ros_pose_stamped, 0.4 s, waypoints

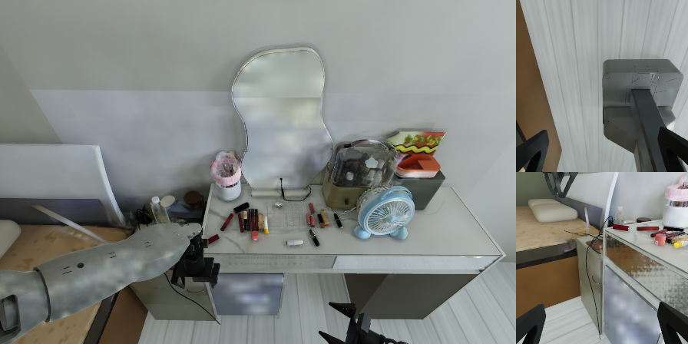R 430 -158 95, 49 87 -6, 87 -49 1, 89. L 508 242 156, -17 1 -99, -1 -100 -1, 89. Base. Head 0 42. Camera 155 59 955, 74 0 -67, 0 -100 0
right_pose: {position: {x: 0.4303, y: -0.1584, z: 0.0952}, orientation: {x: -0.627, y: -0.370, z: -0.593, w: 0.344}}
right_gripper: {position: 0.0891}
left_pose: {position: {x: 0.5076, y: 0.2423, z: 0.1556}, orientation: {x: -0.996, y: 0.005, z: 0.086, w: 0.004}}
left_gripper: {position: 0.0888}
base: {forward: 0.0000, left: 0.0000, turn_left: 0.000}
head: {pan: 0.000, tilt: 0.735}

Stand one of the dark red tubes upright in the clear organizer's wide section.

right_pose: {position: {x: 0.4305, y: -0.1590, z: 0.0952}, orientation: {x: -0.630, y: -0.370, z: -0.591, w: 0.343}}
left_pose: {position: {x: 0.5067, y: 0.2427, z: 0.1561}, orientation: {x: -0.997, y: 0.002, z: 0.084, w: 0.001}}
base: {forward: 0.0176, left: -0.0078, turn_left: 0.000}
